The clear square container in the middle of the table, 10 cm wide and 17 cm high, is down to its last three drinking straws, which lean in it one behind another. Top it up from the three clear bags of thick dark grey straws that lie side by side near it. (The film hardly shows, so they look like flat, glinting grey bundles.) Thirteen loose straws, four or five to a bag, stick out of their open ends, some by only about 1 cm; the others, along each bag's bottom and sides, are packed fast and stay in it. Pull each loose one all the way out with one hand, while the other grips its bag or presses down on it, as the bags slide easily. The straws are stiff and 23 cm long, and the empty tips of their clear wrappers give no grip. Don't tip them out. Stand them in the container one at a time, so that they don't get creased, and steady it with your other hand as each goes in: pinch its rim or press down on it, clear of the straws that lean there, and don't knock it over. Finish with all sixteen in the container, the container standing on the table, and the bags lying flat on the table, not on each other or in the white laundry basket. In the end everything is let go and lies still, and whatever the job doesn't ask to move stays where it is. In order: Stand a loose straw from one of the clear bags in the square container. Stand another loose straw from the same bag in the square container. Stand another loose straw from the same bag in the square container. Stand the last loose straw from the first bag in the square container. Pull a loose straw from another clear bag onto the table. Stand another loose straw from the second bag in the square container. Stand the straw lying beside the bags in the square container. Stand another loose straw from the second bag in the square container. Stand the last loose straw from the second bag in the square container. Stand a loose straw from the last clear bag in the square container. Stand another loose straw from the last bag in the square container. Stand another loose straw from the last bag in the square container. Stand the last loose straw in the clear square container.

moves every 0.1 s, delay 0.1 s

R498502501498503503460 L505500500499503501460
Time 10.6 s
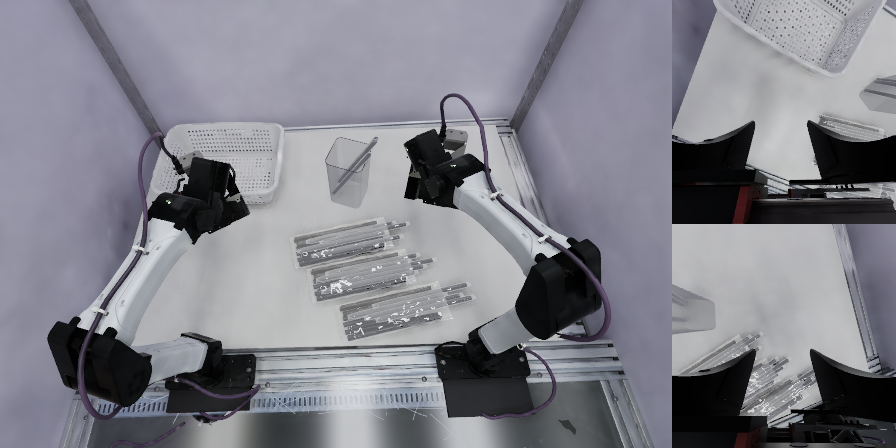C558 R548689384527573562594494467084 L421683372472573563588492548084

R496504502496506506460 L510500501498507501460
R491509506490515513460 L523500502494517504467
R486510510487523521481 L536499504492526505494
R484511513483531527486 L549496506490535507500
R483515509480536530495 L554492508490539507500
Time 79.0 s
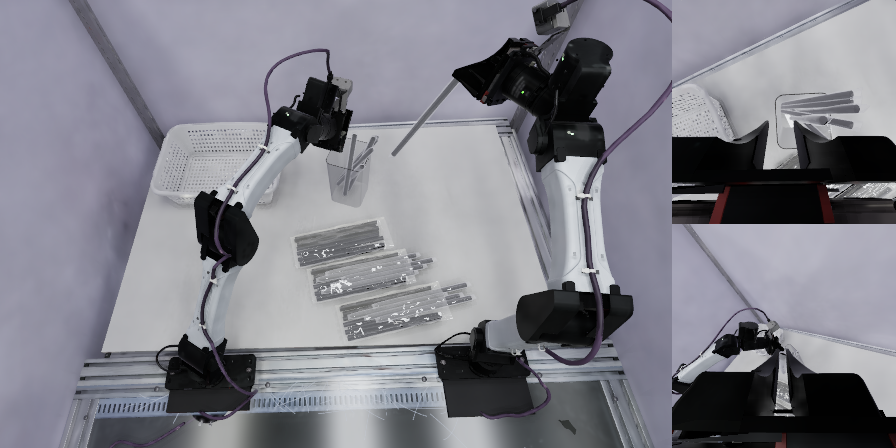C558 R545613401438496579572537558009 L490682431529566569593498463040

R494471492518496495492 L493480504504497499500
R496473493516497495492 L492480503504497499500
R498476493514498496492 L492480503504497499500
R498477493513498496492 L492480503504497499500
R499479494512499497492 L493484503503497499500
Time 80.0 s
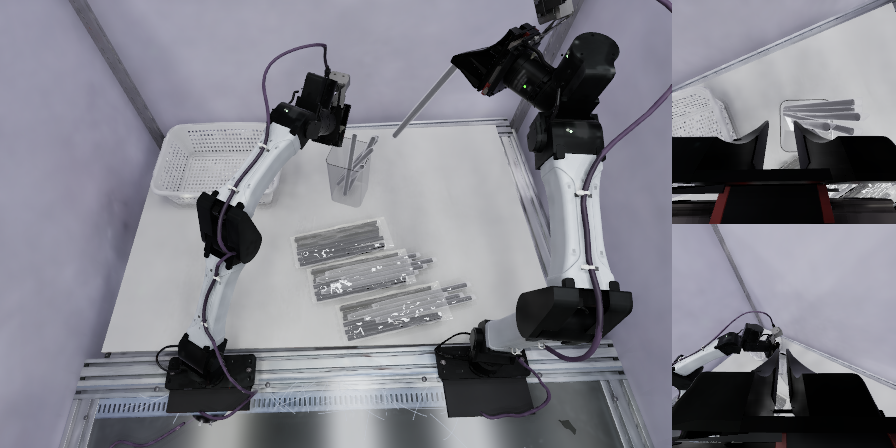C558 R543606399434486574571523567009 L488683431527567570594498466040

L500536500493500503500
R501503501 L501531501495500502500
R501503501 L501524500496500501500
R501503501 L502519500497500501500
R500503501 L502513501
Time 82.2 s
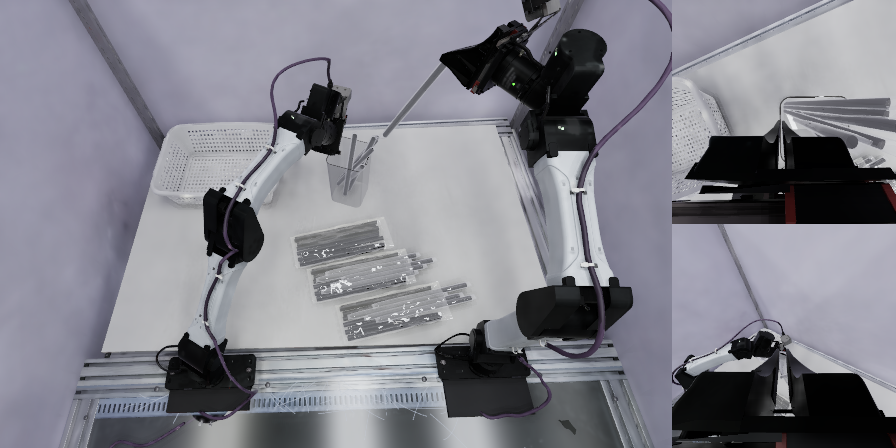C558 R533605402431486571567524570009 L488692432525571566594498467002

R442516556500506496492
R454534549500507494492 L500501500
R464547540501507492492 L500502501
R478561527502507491492
R484569522503506491492
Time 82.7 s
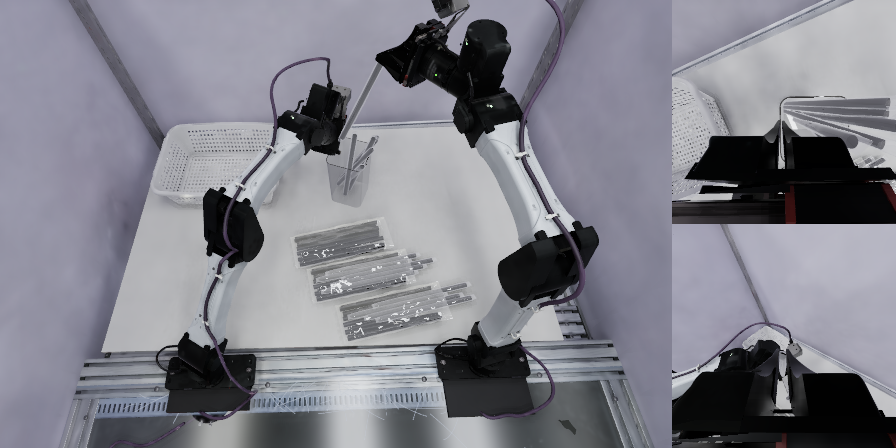C558 R510619416429494570567523570008 L488692432525571566594498467002

R485577519502505491493
R484570515504503491493
R481562512507501492493
R480564513507501492493
R481568514506501492493
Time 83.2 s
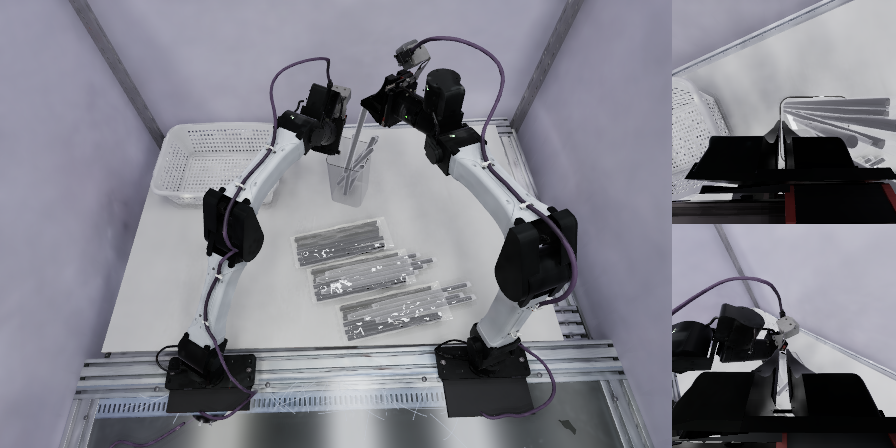C558 R503654420430507571571518568008 L488692432525571566594498467002

R482569514505501492493
R486553512506501494493
R490536510507501496493
R495514507508501498493
R498501505508501499493
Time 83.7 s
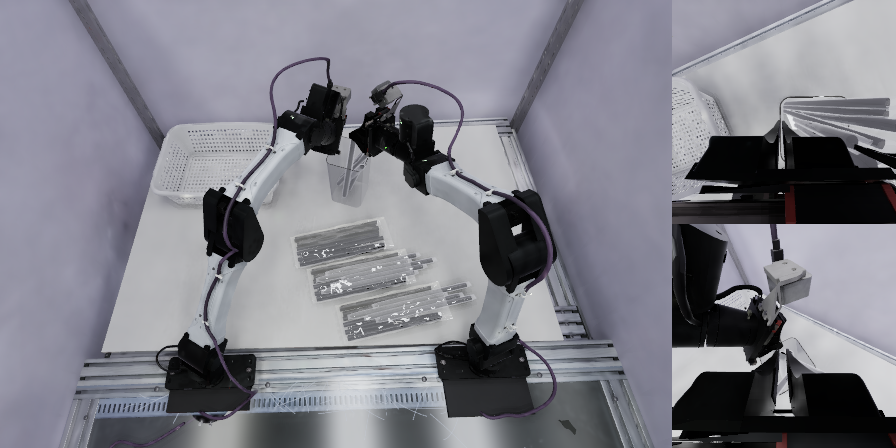C558 R498673422431512571572515568008 L488692432525571566594498467002

R500498503507501499493
R500501502505501499493
R500503501504501499493
R500504501503501499493
R499504501
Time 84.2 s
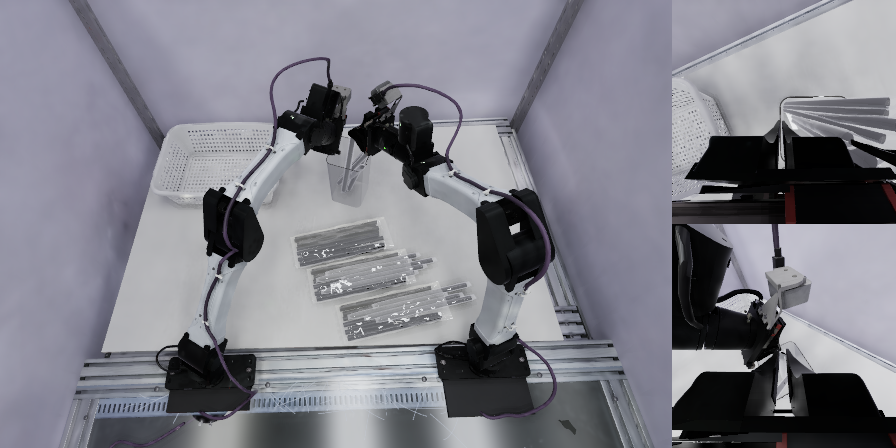C558 R498672423431509572573512568008 L488692432525571566594498466002

R500502501
hold
R500502501
R500503501
R500502501
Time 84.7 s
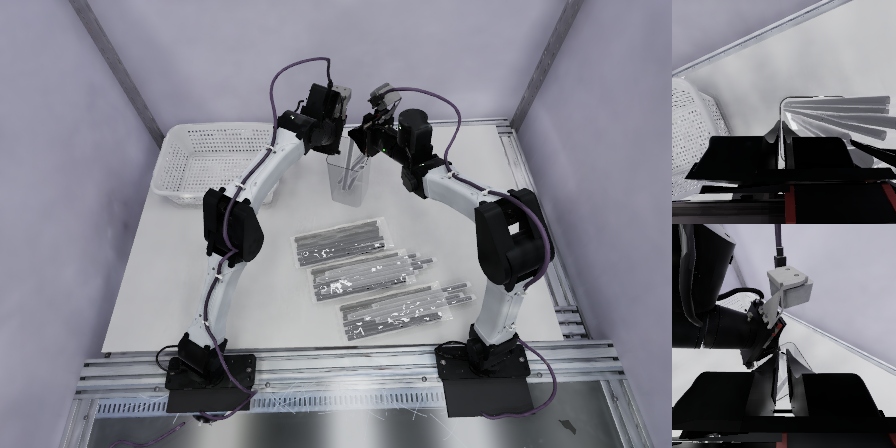C558 R498672423432508572573510568008 L488692432525571566594498466002

hold
hold
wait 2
R500499499500500500514
R500499499500499500514
R500499500500499500513
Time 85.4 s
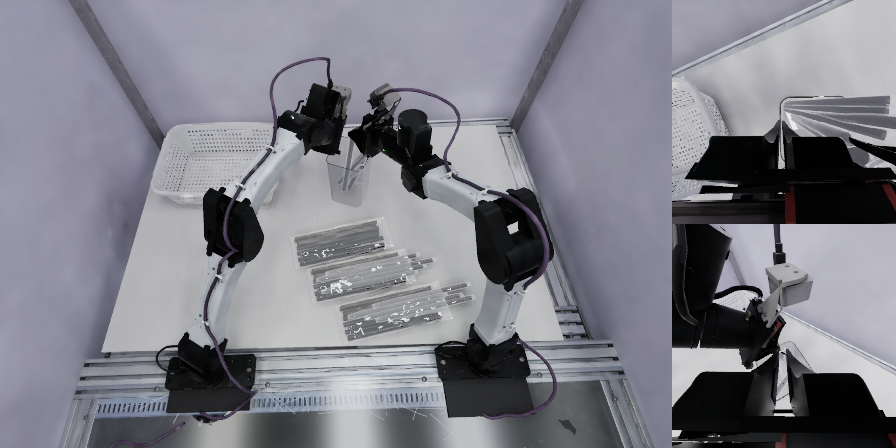C558 R498673423432508572573510568020 L488692432525571566594498466002

hold
hold
hold
hold
hold
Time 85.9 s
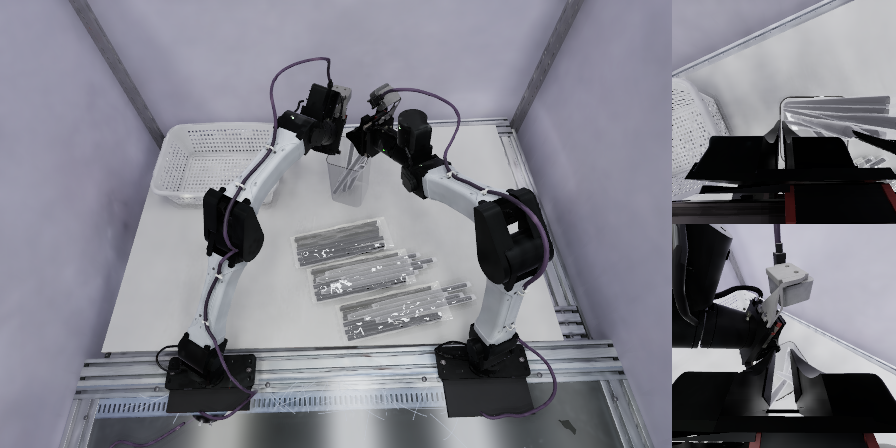C558 R498673423432508572573510568021 L488692432525571566594498466002

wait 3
R504496494500500500505 L500501499499499500538
R509493488500500500505 L500501499499499500538
R516472481 L500499499500499500532
R520451473 L499489499
R528443467491507504500 L500480499503500497500
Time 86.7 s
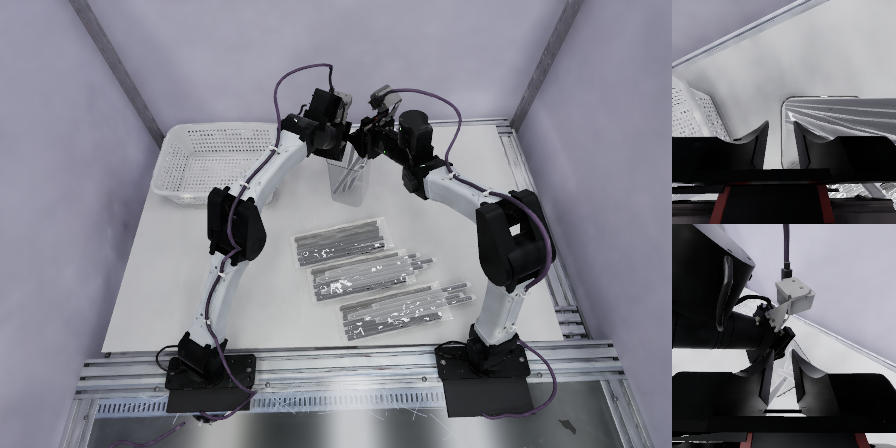C558 R499671420431511572573511568026 L487697432523573564594499467040

R534445465483514507500 L500480499503500497500
R536468466472522510500 L501472499505500497500
R537493468464527511500 L501464499507500496500
R537519468457531512500 L501441496511501494500
R536532467454532512500 L500421492516502493500
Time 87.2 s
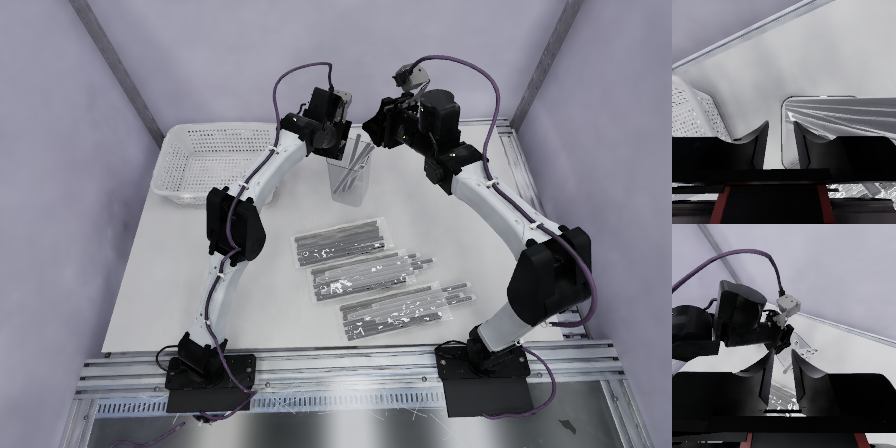C558 R510655409444523580582531548026 L487693432524572566594499467040

R538538464455533512500 L499430464510509498500
R538538460457534513500 L499448437503515504500
R538540458458534513500 L502475415494521510500
R538541457460535513500 L505495405488524514500
R538544457460535513500 L503511401484526517500
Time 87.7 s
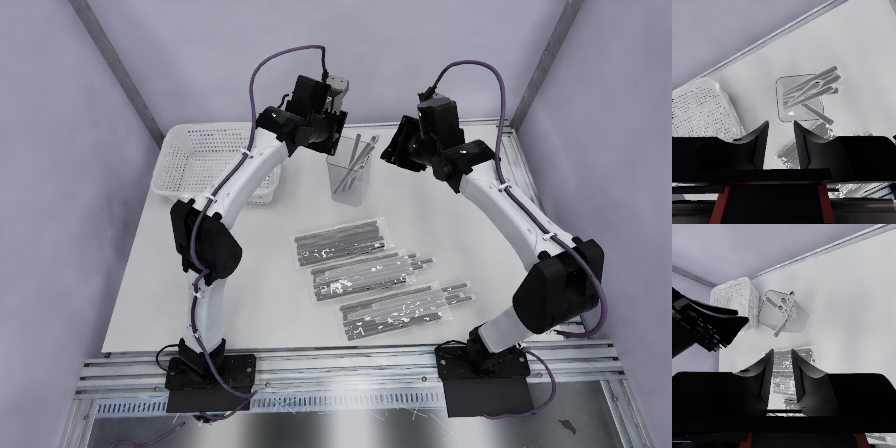C558 R520672396466560572585553495026 L487671412532568566589504454040

R541546458460536513500 L498519399481526519500
R540549456460535512500 L494524398480527520500
R539554453458535512500 L492525398480527519500
R535558450458534512500 L491540403480529520500
R533559449457533512500 L491553410480530520500
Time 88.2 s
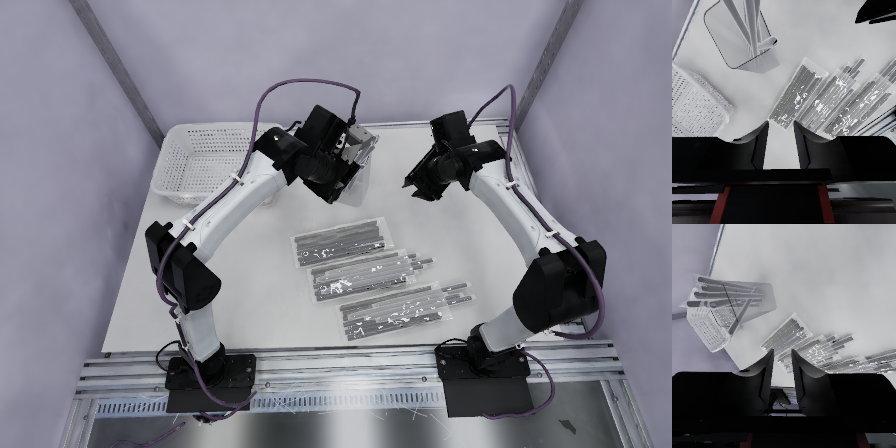C558 R534687384482585549565548442026 L488677376532586540568509427040

R531567449456532512500 L492572427481530520500
R530573449456532513500 L493583442482529519500
R526576450458530512500 L495585456485527515500
R523573453462527511500 L500582467488526511500
R514554464472521509500 L506566478491521507500
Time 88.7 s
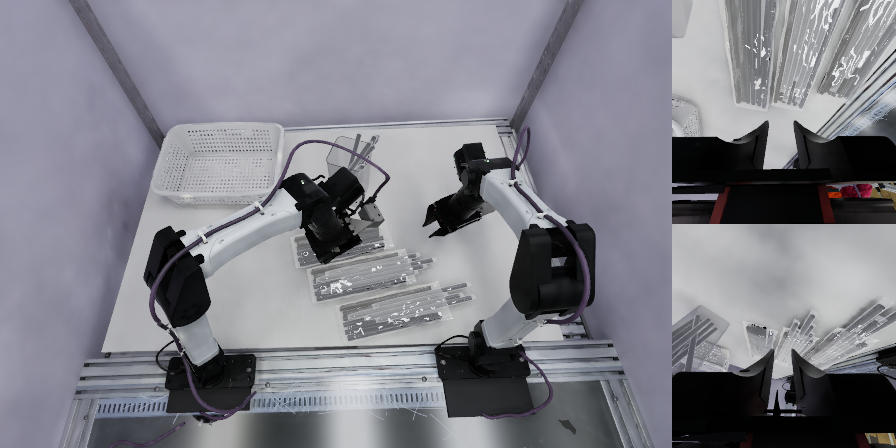C558 R546713369481598510533516407026 L483704353518597513539505408040

R509538474480515507500 L508554484492517505500
R503519485489510504500 L507534490494511502500
R501508490493507503500 L505521492495507501500
R500505490494505502500 L502515492496504501500
R500504488494505501500 L500514490495503502500
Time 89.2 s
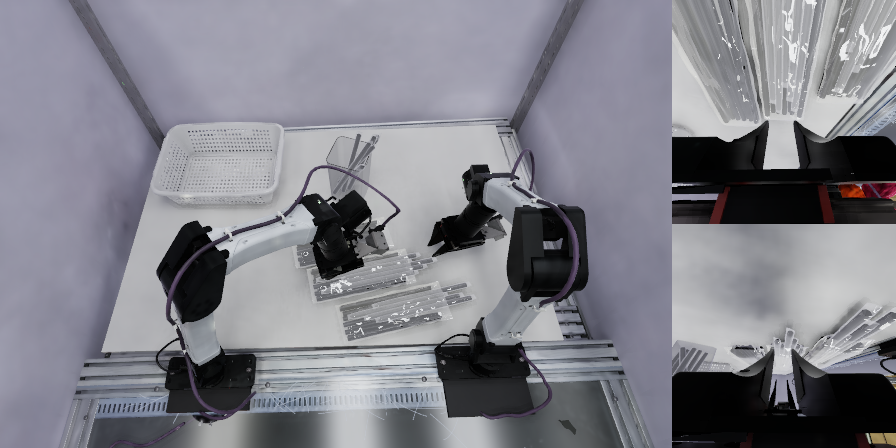C558 R548722366477597500524506403026 L486714352517598508527504404040

R501504487494505501500 L499514490495502502500
R501505487493505501500 L498514489494502503500
R501503488494504501500 L498513490495502503500
R500501491496502500500 L498510492496502502500
R500500493497501500500 L498505495
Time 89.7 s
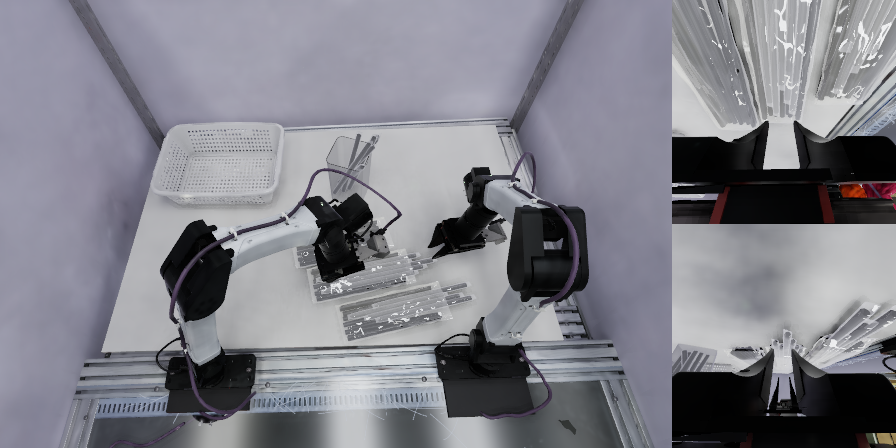C558 R549723365476597499520503402026 L486718350515599504525500403040

R500500494 L499500498
R500499497
hold
hold
hold
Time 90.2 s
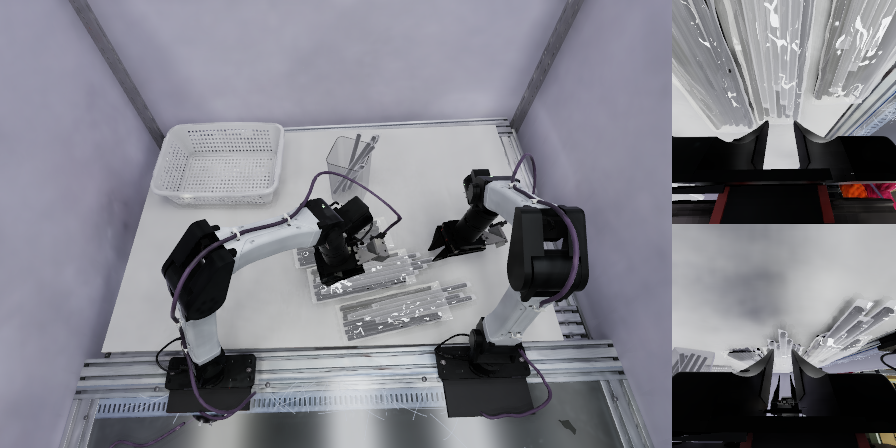C558 R549723363476597496519501402026 L486718349515599503524499403040

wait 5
R500504503 L501499501
R500508505502500500500 L501498502
R499513505 L502502502501499499500
R499517504 L503506502
R499519504 L502511502
R499521504 L502516502
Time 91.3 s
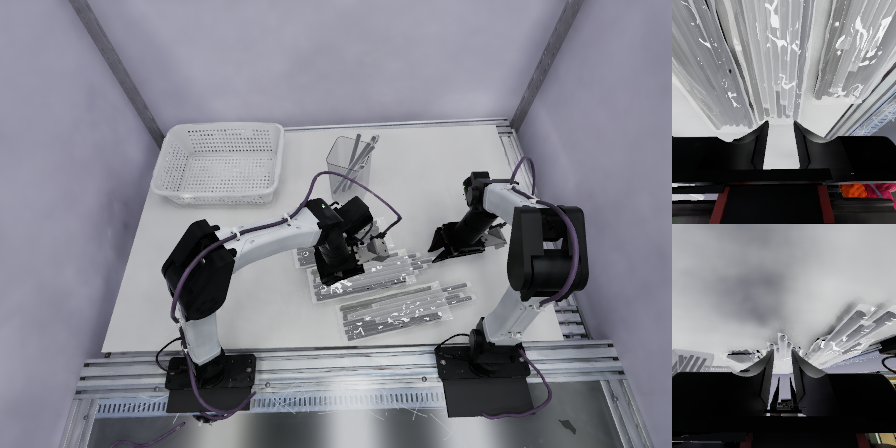C558 R549726363476597497519502402026 L486719349516599504524500403040

R499520502 L498519499
R498519500499500500500 L497520498500500501500
R498514501 L498516499
R499510502 L500511501
R499507503 L501508502
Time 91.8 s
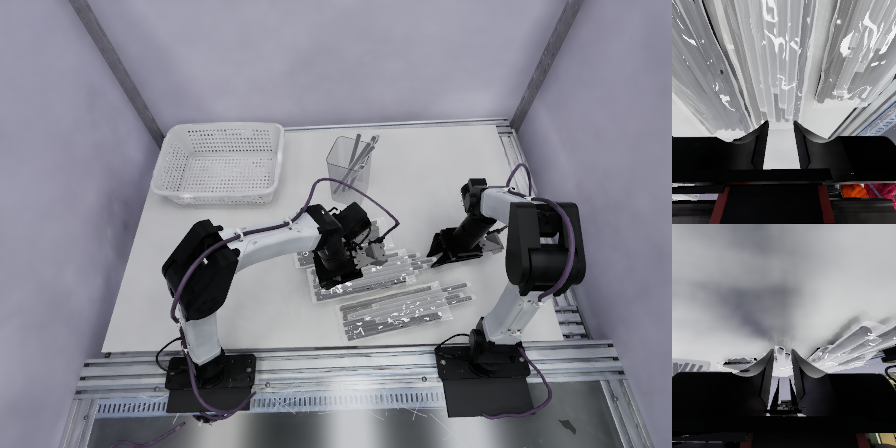C558 R549730362476597496519501402026 L485723348516599503524499403040

R499506502 L501507501
R498506501 L500508500
R498506501 L499508500
R499505501 L499507500
R499503501 L499504500
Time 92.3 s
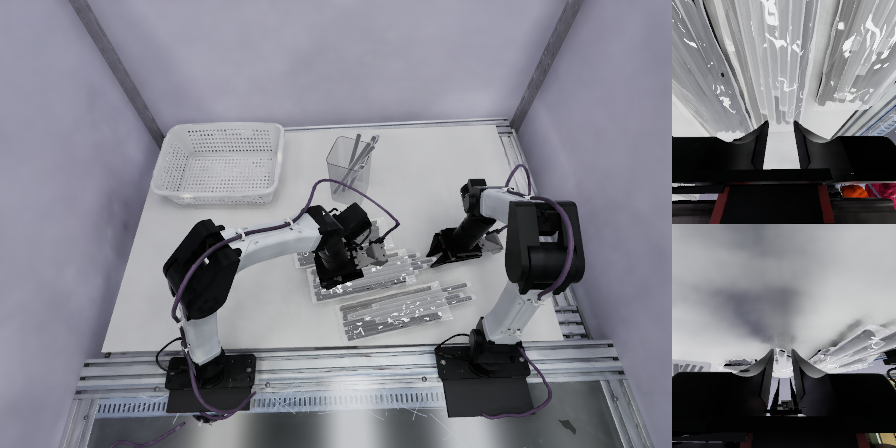C558 R549731363476597496519501402026 L485724349516599504524500403040

L499503500
L499503500
L499503500
L499503500
L499503500
L499503500
L499502500
L500502500
L500502500
L500502500
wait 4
R500500500500500500474
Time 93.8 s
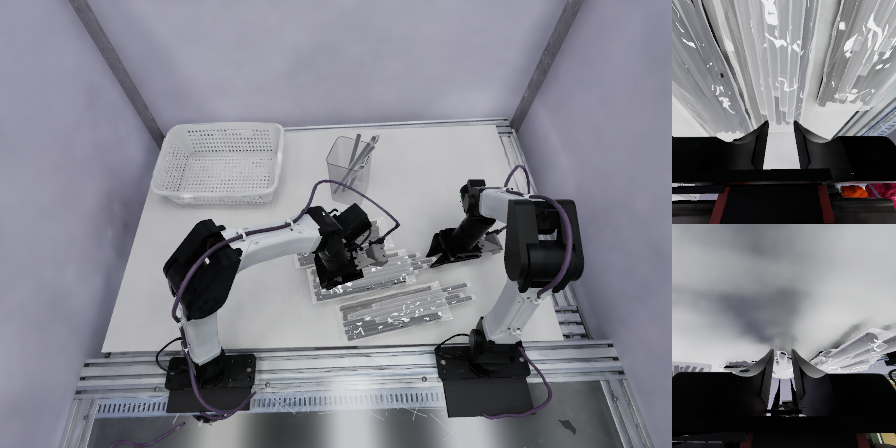C558 R549732363476597496518501402026 L485724349516599504524500403040

R500500500500500500474
R500500500500499500484
R500500500500499500493
R500500500500500500493
R500500500500500500493
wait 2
R507494501
R513489503
R535483508503499496492
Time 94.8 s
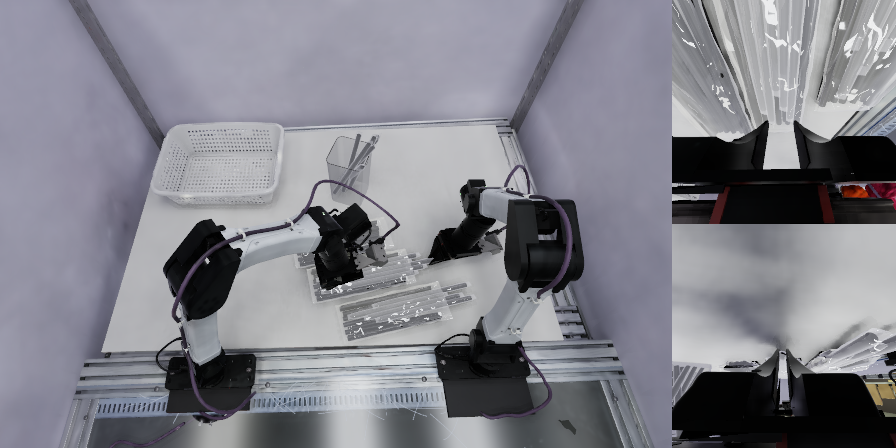C558 R549731363476597495518500402008 L485724349516599504524500403040

R556479514505499493492
R572470516512497488492
R578461514518495483492
R568445510526490478492
R558430510533487474492
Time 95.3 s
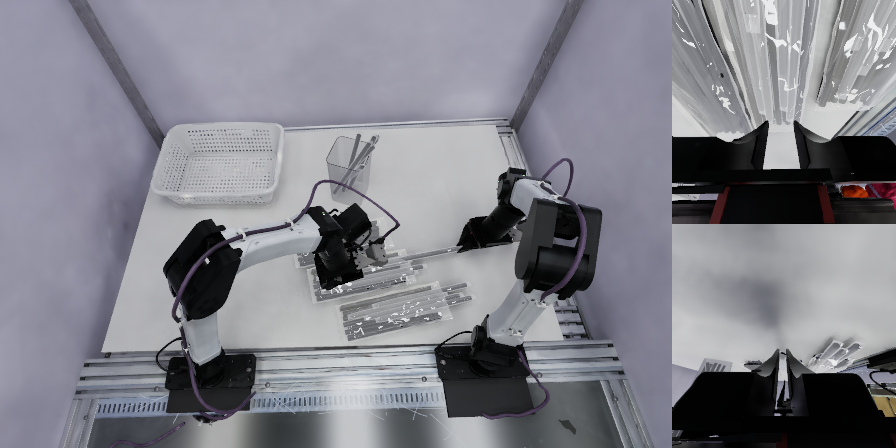C558 R572722368486599509515511402008 L485724349516599504524500403040

R539416513537483475492
R525411515537482477492
R509411518533480481492 L500500500
R498411518530479484493 L500499501
R490411518529478486492 L500490504501497499500
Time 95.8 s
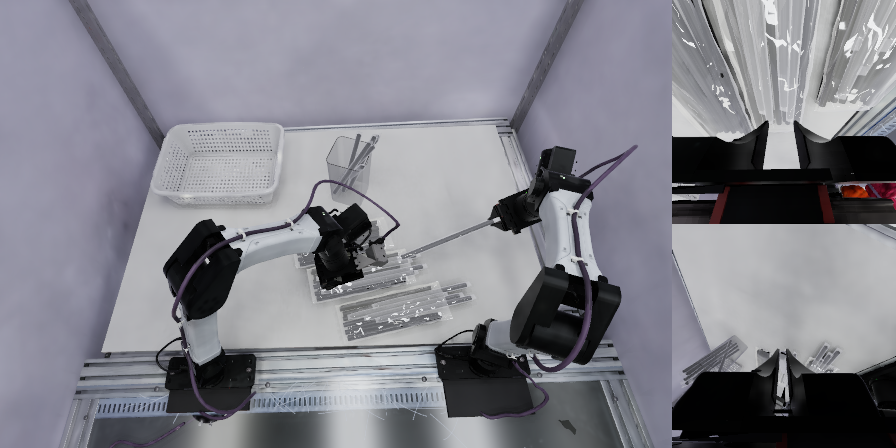C558 R580691373504587550538545419008 L485724349516599504524500403040

R483410517529477488492 L500482507502494497500
R476409517531475488492 L501458515506486492500
R474407519533473487492 L502433523510478487500
R470409521536472486492 L503404534516470480500
R468410523539471486492 L505379544521465475500
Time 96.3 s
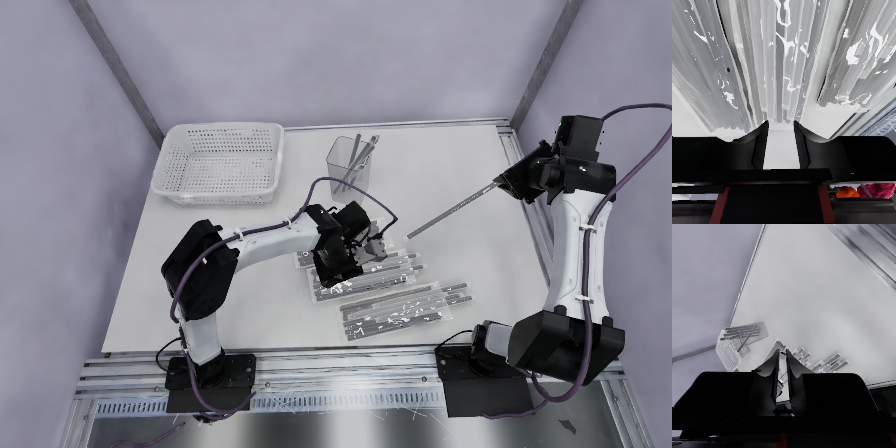C558 R572658379493563577564562455008 L486713354521597514540504408040

R465413526542470485492 L503373554523462472500
R464412528546470485492 L498380559522461473500
R463411530548470484492 L490402570519461475500
R462409529550469484492 L486417579518463476500
R461406528552469484492 L485434591518466477500
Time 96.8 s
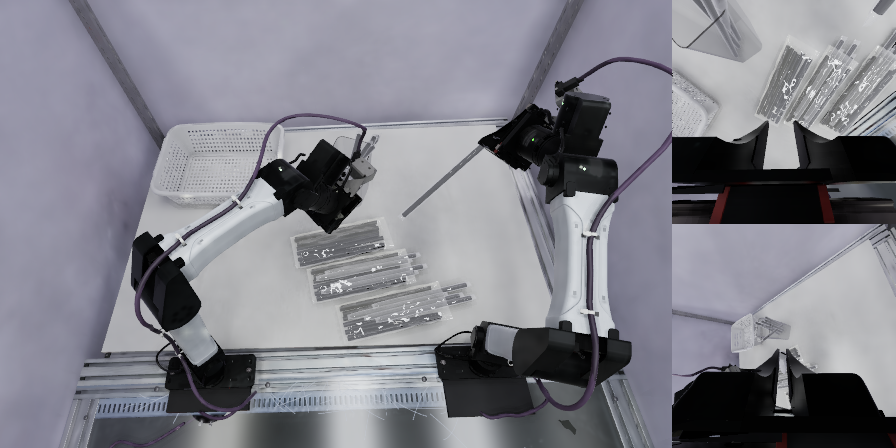C558 R560640387472535589577563500008 L486680377534582547574508433040

R461406527553469484492 L489446600519469478500
R462411525551471485492 L496461606519473480500
R462413521550472485492 L501467607518476481500
R469423513544477487492 L510479597514483484500
R476434506537482489492 L516489585510489488500
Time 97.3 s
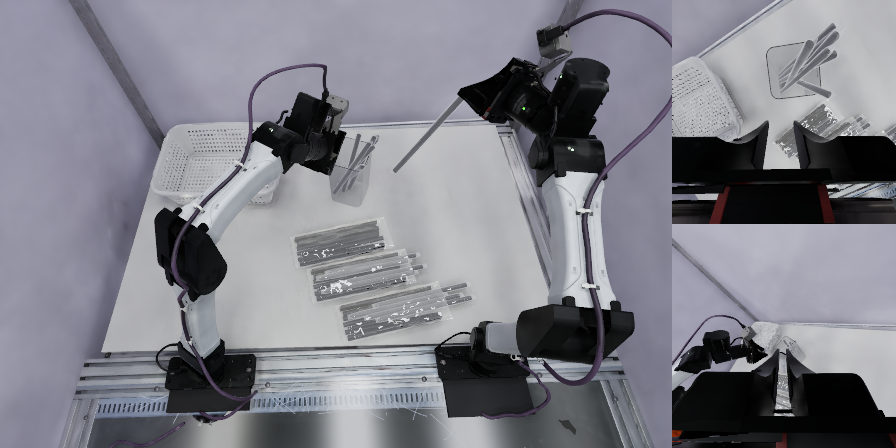C558 R547618399444500583574544550009 L484678415527569567592502461040

R485450498528489492492 L514490560507494492500
R491461494522494494492 L510487540505496494500
R494470493517497495492 L501478516504498495500
R496474494514498496492 L496467506504498495500
R498477494512499497492 L493463501505498495500
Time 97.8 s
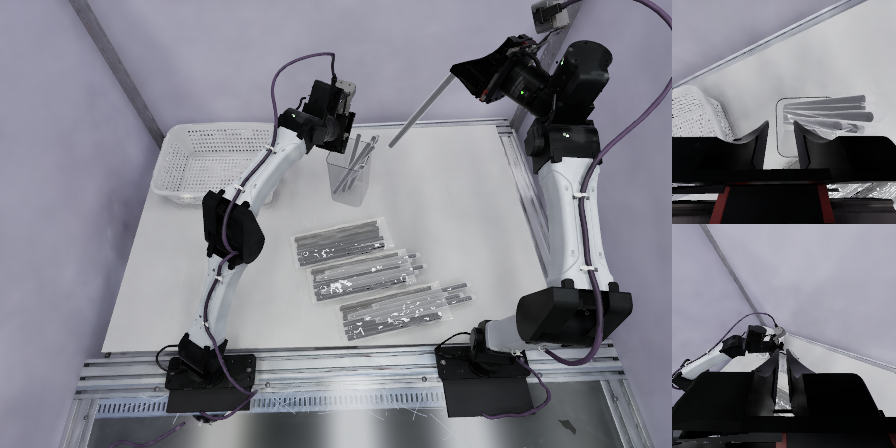C558 R544612400437491577571533562009 L490687431526568569593501464040

R498477494512499497492 L493463502505498494500
R499479495511500497492 L494467502505498494500
R499483496509500498492 L494467502505498495500
R499489497506500499492 L494472502504498495500
R500495498 L496478501503499496500
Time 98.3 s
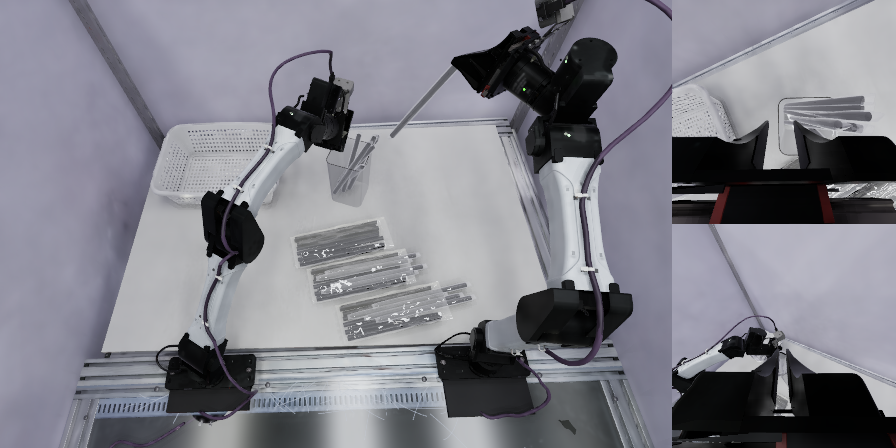C558 R544606399436485575571524566009 L489683432525567570594500466040

R500499498 L498495499500500498500
R500501498 L499507497498500500500
R500502498 L500516497496501501500
R500502499 L500526497494500502500
R500503500 L500527497494500502500
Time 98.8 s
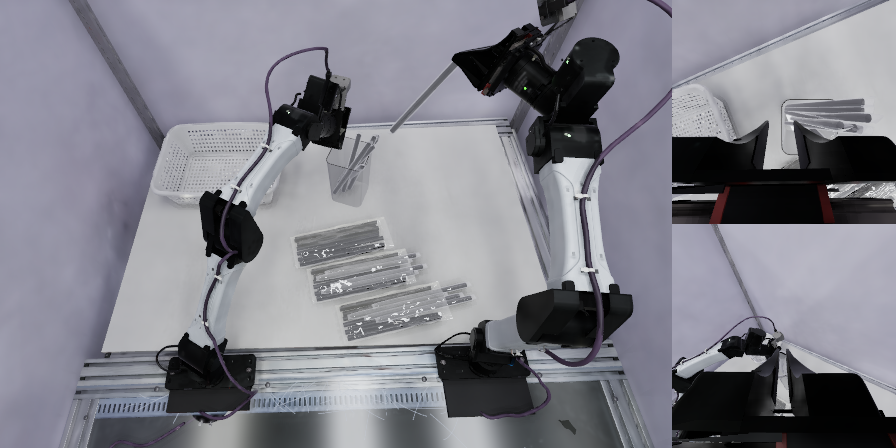C558 R544605399436483575571523567009 L488684432526567570594499467040

R500504501 L500530497494500502500
R500505501 L500529498494501502500
R500505501 L500524499495501502500
R500505501 L501517501
R500505501 L501515501
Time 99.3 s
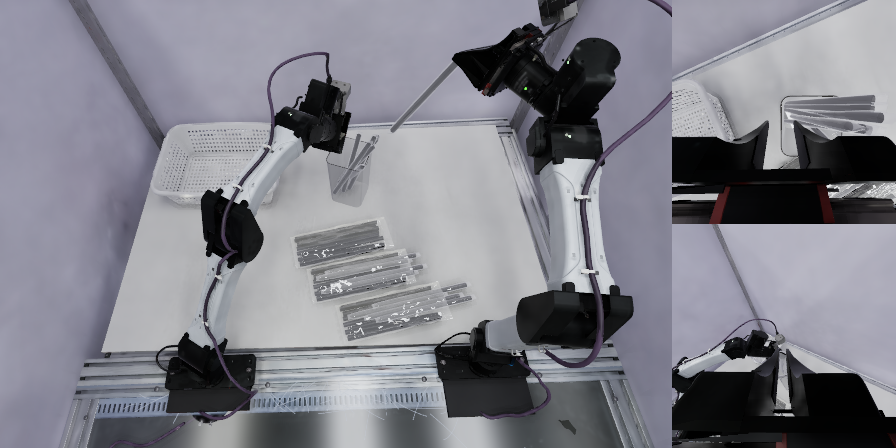C558 R544605399436483574571523567009 L488688431525570567594499467040

R500505501 L501514500
R500504501 L501513500
R500502501 L501511500
L500509500
L500507500
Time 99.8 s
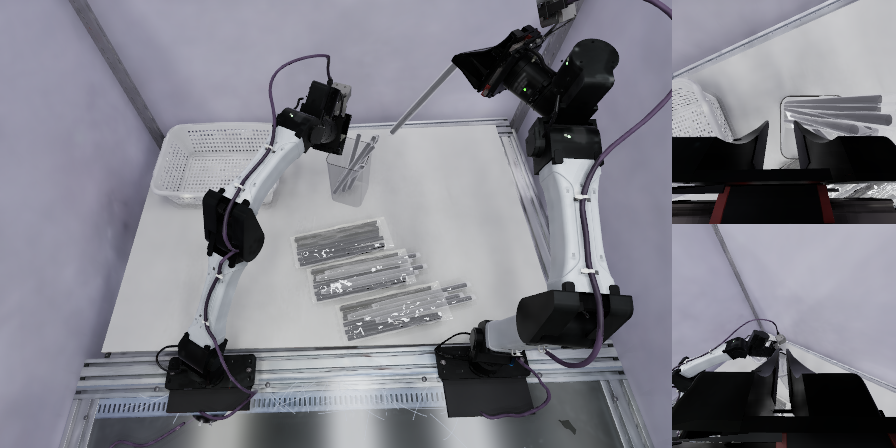C558 R544606399436484575571523566009 L488690432525571566594498467040

L500504500
hold
hold
hold
hold
